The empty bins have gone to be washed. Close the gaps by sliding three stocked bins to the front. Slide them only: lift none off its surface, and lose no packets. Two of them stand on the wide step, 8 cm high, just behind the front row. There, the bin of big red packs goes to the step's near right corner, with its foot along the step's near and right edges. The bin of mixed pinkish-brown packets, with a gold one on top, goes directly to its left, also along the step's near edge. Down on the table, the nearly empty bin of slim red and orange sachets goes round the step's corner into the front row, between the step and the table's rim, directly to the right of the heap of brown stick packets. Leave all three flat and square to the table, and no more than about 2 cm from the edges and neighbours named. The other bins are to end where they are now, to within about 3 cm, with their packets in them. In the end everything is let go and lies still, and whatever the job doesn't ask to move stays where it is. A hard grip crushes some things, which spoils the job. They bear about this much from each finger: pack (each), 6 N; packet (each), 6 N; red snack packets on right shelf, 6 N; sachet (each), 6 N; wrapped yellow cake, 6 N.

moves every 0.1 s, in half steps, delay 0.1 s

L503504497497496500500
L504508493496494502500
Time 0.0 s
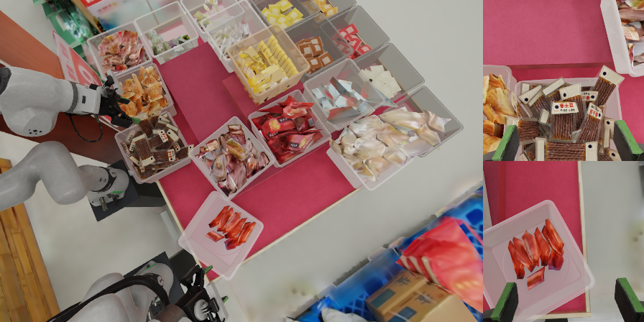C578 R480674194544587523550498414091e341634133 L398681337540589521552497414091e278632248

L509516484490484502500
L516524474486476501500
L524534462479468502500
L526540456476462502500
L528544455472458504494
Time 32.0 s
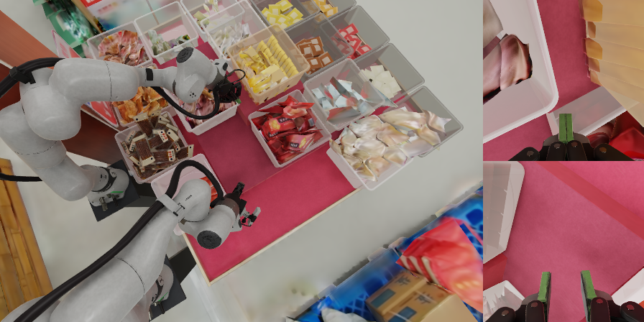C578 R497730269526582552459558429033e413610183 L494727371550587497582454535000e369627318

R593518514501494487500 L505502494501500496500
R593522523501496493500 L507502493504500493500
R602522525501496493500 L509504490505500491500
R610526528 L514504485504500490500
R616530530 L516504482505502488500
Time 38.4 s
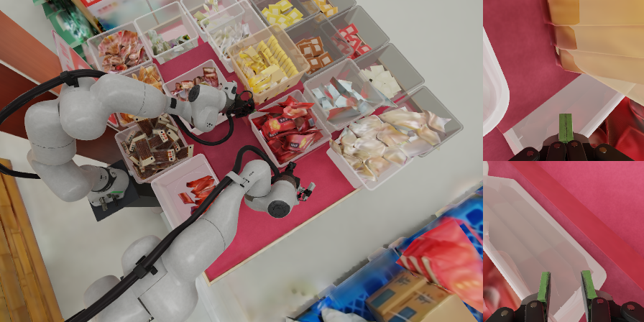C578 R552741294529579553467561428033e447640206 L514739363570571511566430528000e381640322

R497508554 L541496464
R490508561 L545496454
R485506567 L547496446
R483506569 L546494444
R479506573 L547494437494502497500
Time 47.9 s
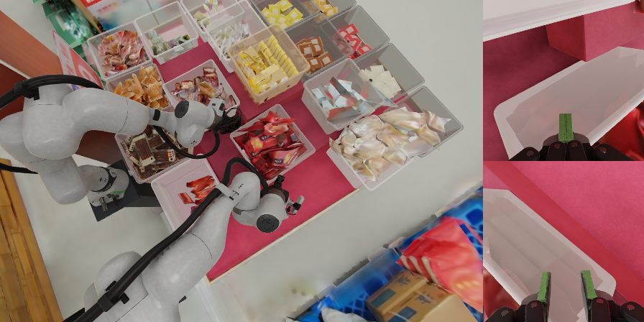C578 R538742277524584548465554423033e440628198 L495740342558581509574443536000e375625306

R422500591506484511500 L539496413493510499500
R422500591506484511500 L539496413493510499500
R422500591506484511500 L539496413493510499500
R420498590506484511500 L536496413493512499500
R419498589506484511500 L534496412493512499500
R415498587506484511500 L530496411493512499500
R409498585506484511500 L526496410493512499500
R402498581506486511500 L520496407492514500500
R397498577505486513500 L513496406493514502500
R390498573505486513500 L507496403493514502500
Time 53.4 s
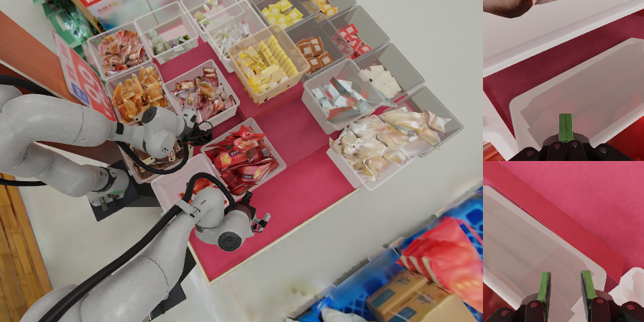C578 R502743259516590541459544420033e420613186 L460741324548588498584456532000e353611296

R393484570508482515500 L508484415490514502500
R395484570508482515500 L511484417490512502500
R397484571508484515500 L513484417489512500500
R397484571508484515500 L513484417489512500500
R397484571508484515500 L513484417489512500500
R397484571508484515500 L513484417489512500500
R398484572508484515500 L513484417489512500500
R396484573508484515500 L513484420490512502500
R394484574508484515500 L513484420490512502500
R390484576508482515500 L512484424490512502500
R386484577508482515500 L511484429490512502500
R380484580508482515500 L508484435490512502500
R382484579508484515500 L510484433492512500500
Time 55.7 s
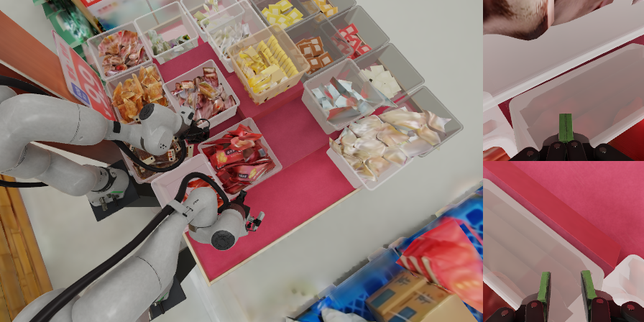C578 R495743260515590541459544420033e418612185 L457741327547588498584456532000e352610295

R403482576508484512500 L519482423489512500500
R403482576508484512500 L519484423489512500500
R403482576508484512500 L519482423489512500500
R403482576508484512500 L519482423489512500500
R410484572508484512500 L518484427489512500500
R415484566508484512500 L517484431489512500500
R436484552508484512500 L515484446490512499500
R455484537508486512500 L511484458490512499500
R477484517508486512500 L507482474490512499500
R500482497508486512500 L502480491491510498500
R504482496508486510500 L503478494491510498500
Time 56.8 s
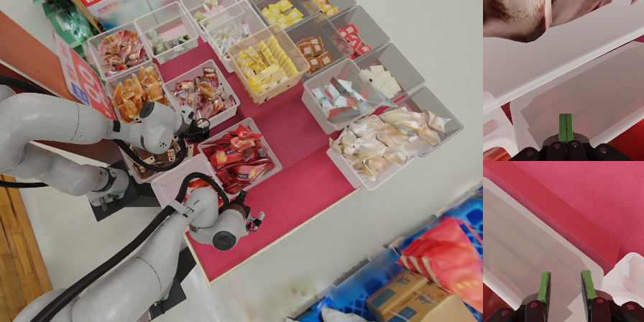C578 R495743260512590542458543420033e418611184 L457741327546589495585457530000e352610295

R520472472506488505500 L499462510494506497500
R532466450504490504500 L495446526497504497500
R525470452503492503500 L490450529
R518454435503492503500 L483438536500502500514
R511440426504492501500 L476428544499500504500
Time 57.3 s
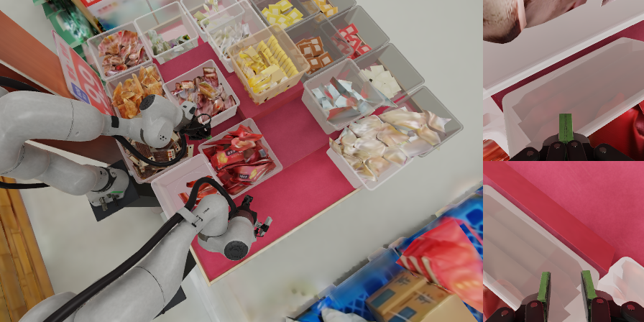C578 R501740254509590544459543420033e418611181 L459736329548587491585456529001e350610294

R502428418503492500500 L474436552498496511517
R492422411503492500500 L472448561497490519508
R481428417503492500500 L470466557495488520505
R472430421501494501500 L473484556491486524524
R468432419501494501500 L474498558490484529524
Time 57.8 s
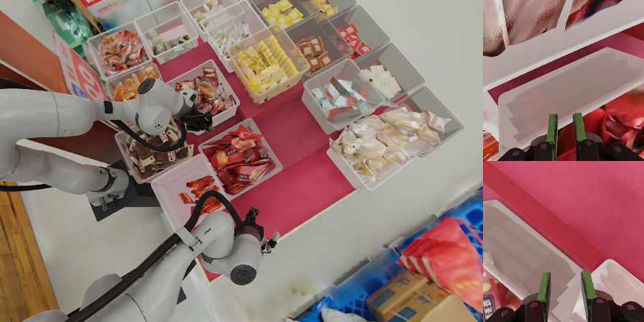C578 R505730241509589544460544420033e411608173 L460726337543590492587462532021e348609291

R470434421 L480506560489484530521
R469432418 L484512564486484530536
R471430419 L487514564484484532527
R471434425 L490516561484484529524
R471450443 L491514549487486523517
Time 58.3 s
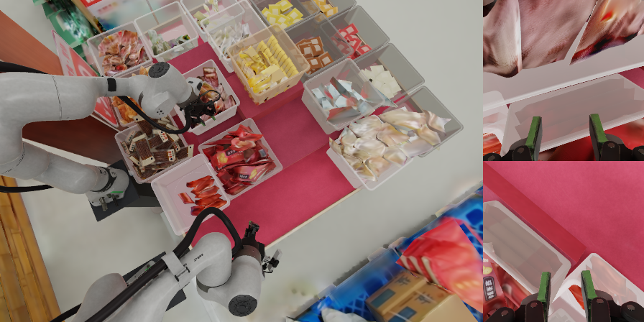C578 R505718227508589545462544419033e401606165 L459725347527596491589479541055e349611299

R472458453 L492512539488488519525
R471466460 L490512529490490520517
R474470463 L490508526491492519516
R477472466 L490506523492494517506
R479476470 L490506520494496516500
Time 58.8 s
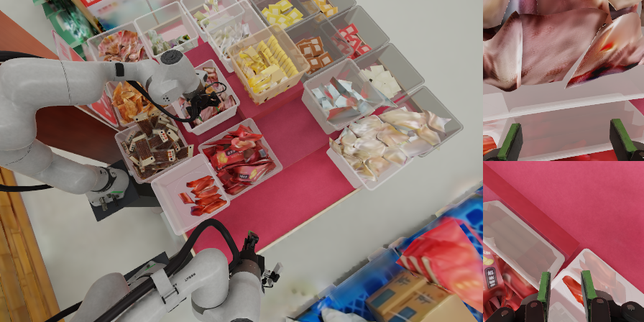C578 R504712220508589545462544419033e394606160 L459727354518598487587490548085e352614308

R478478474 L487508518493496513500
R478482477 L486508515495496512506
R479482478 L484506515495496512506
R479482478 L482506514496496513505
R481484480 L484504512496498513500
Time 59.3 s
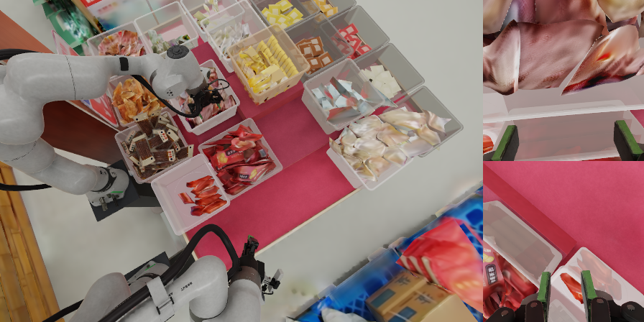C578 R503709216508589545461544419033e392606159 L460727356514598485586495550091e354617312

R479486484 L483504509496498510500
R481490488 L483504506498500509500
R481492491 L482504505499500507500
R480494492 L480504504499500507500
R481494494 L480504501499500507500
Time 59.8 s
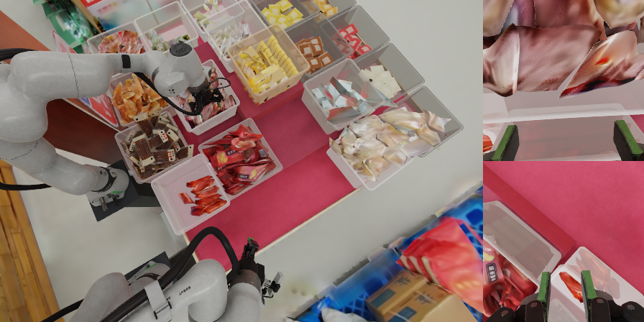C578 R503707215508589545461545419033e390606158 L460727357512598485586497551091e355618314

R481494494 L483502501
R484494494 L489500500
R488496495 L492498500
R493498499 L494496500
L497496500
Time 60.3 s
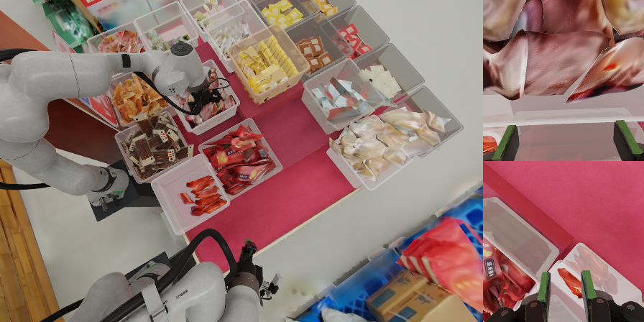C578 R501706214507589545461544419033e389606158 L458728358509598484586500551091e356618313

L497496500
R503502503 L497496500
R504502501
R504502501
R504502501
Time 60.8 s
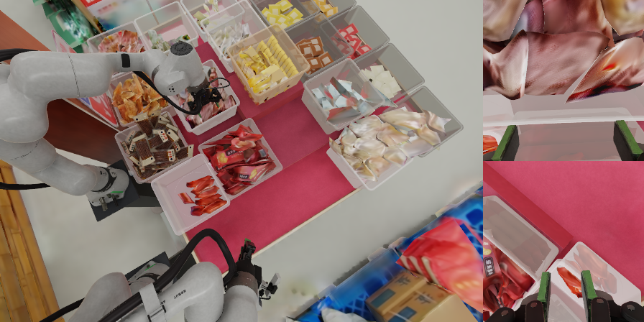C578 R500706214507589545462544419033e388606157 L458728358509598484586500551091e356618313

R504502501
R504502501 L499504499
R504502501 L499504499
R504502501 L499504499
R504502501
R504502501
R504500501
R504498501
R504498501
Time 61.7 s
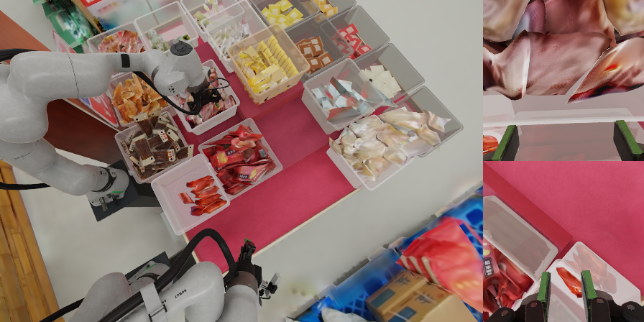C578 R500707214507589545462544419033e388606158 L458728358509598484586501551091e355617313

R504498501
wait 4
L501506501
L501512501
L501528501
L501544501
L506560503
L510570501
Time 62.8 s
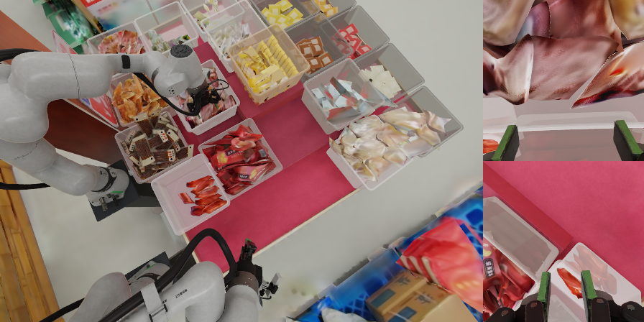C578 R501707214507589545462544419033e388606158 L457731357508598484586501551091e356618314

L515564498
L520554493
L525536485
L527522479
L533512470
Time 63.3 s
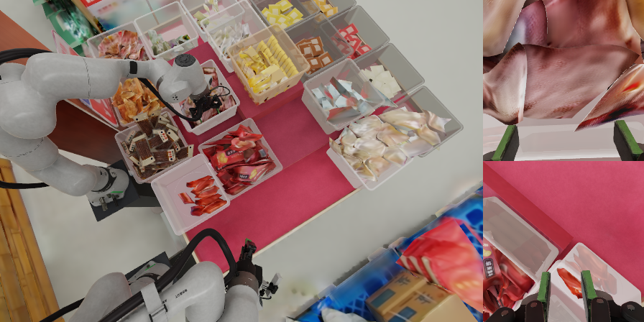C578 R501707214507589545462544419033e388606158 L457740356508598484587501550091e358620316

L535508464500498497500
L539506454
L544506446496498496500
L546508441494496495500
L546508441494496495500
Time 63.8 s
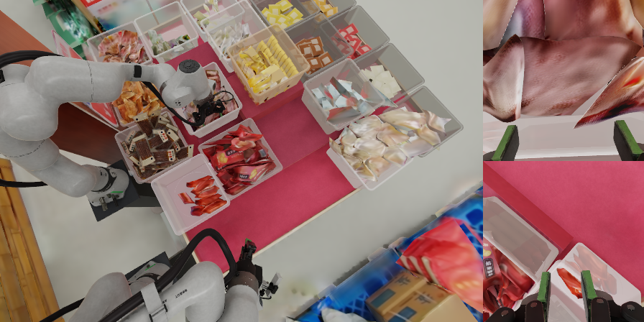C578 R501707214507589545462544419033e388606158 L461740350508598484587501549091e360620315

L543508447493496493500
L535508459493496496500
L534508463491494495500
L531508466491494495500
L532508465491494495500
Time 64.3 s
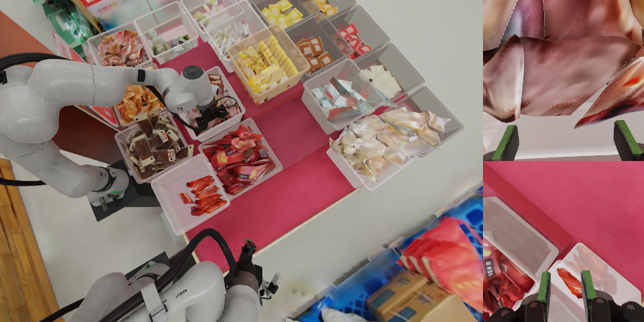C578 R501707214507589545462544419033e388606158 L464740345509598484588500548091e361620314

L535508462491494495500
L535508462491494495500
L535508462491494495500
L534508463490494493500
L531506469490494493500
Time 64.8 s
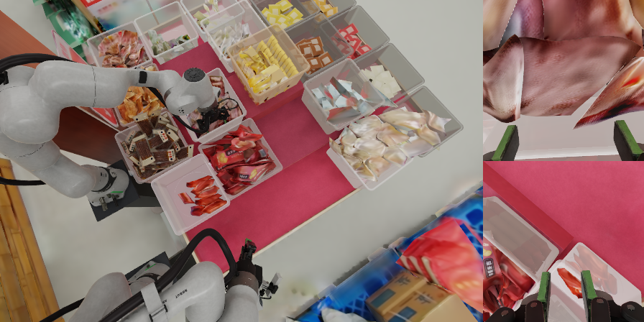C578 R501707214507589545462544419033e388606158 L466740342509598483588500548091e361621314

L528506472491494495500
L526506475491494495500
L524506476491494495500
L524506476491494495500
L524506476491494495500
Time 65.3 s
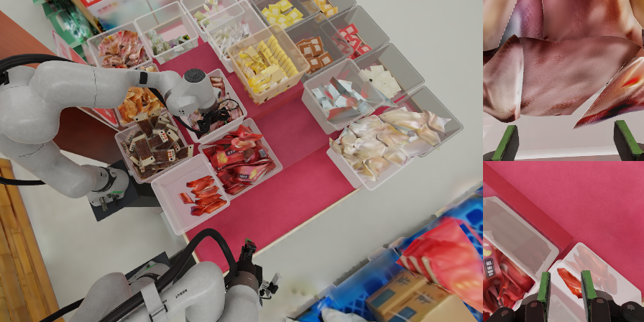C578 R501707214507589545462544419033e388606158 L467740341509598483588500548091e362621314

L522506479493496496500
L516506488494498497500
L508502497
L506500503
L504498504
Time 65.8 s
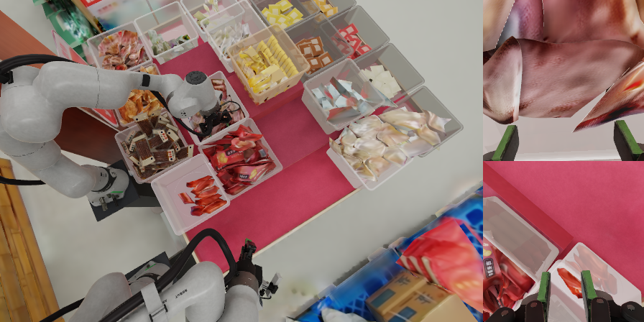C578 R501707214507589545462544419033e388606158 L469741338511597480587500550091e363622315

L502498504
L502498504
L499496504
L497496503
L497496503
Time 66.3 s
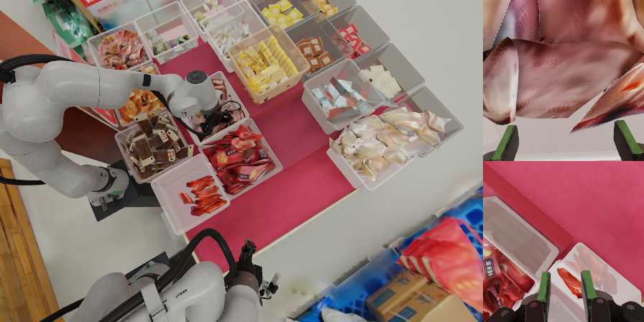C578 R501707214507589545462544419033e388606158 L470741338512597479587500550091e363622316

L496498502
L496498502
L494500503
L494500503
L496500502
L496500502
L494500500
L496500499
L496500499
L494496503
L492492506
R500500500500500500512 L486474512
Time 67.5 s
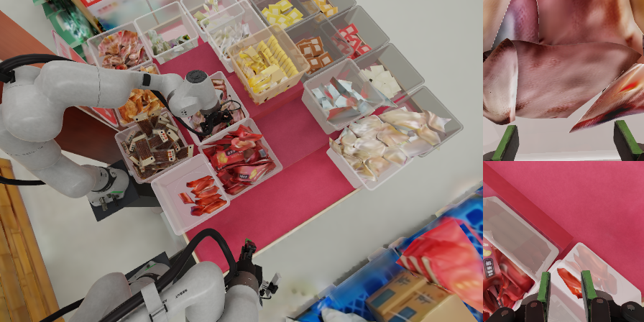C578 R501707214507589545462544419033e388606158 L470741338512597479587500550091e362622316

R500500500500500500512 L482456516
R500500500500500500524 L477430519
R500500500500500500515 L471410520
R500500500500500500514 L474420514
R500500500500500500519 L469416507
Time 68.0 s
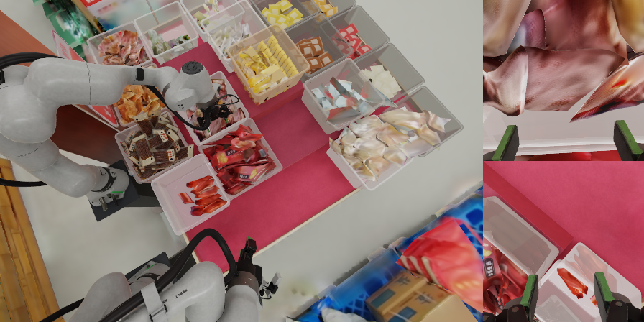C578 R501707214507589545462544419059e388606158 L467733342512597478587500550091e360619313

R500500500500500500515 L462416500
R500500500500500500512 L462422497
R500500500500500500513 L453418495
R500500500500500500511 L446418491
R500500500500500500508 L441422487
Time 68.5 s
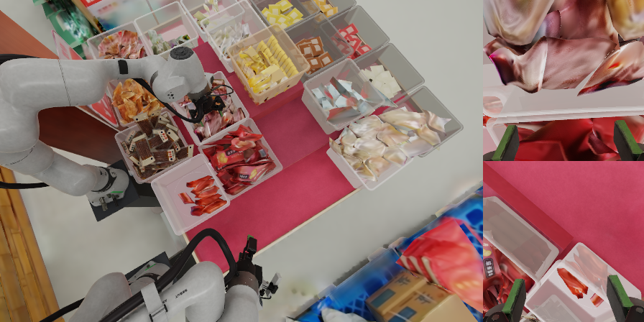C578 R501707214507589545462544419083e388606158 L463718343512597478587501549091e354614306

L434422483
L431424480
L433430482
L444448487
L450456489
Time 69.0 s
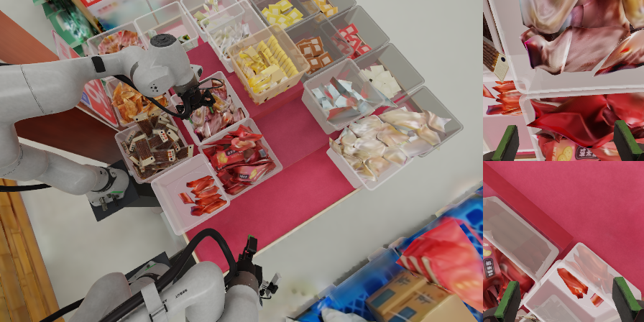C578 R501707214507589545462544419087e388606158 L454704340512597477587501549091e347609294

L456464492
L459468495
L463472496
L467476497
L472480498
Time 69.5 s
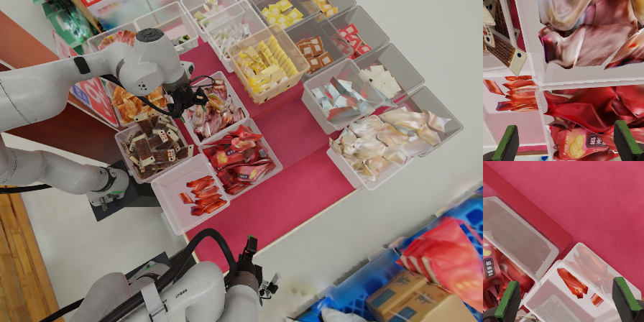C578 R501707214507589545462544419087e388606158 L449697338511597478587501549091e344607287

L473482500
L473482500
L476482500
L477484501
L480488501
